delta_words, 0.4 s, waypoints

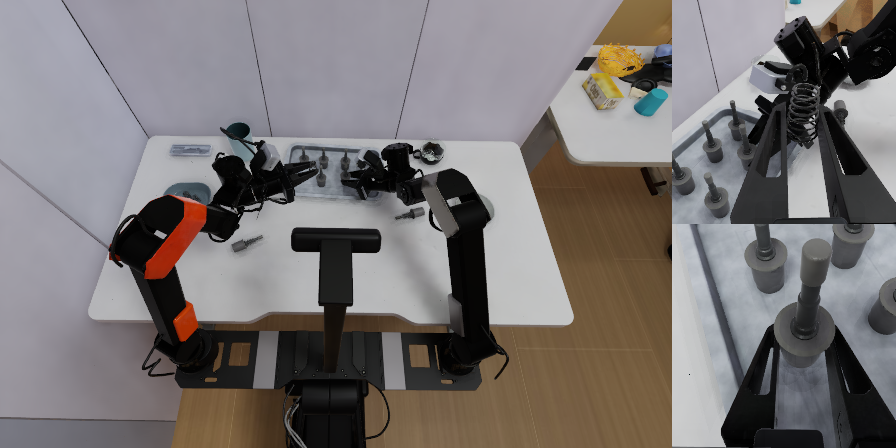R 43 831 623, -81 44 38, 43 2 90, 25. L -42 650 516, 91 1 41, 41 0 -91, 17. Camera 873, 2 87 49, 100 -2 0

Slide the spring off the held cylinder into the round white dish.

R left 2 down 19 away 7 tipaway 1 open 16 L right 2 down 6 away 1 ccw 1 close 13
